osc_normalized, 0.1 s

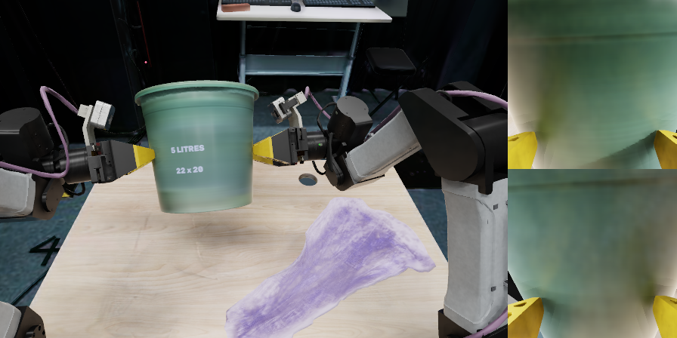R 328 -12 200, -22 98 4, 75 19 -64, 74. L 292 174 216, 27 -96 -1, -77 -22 60, 80. Camera -168 9 563, 77 -3 -63, -2 -100 2

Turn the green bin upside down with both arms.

[0.003, -0.007, 0.002, -0.019, 0.054, -0.003, -0.45, -0.003, 0.005, -0.001, -0.016, 0.051, 0.003, -0.68]
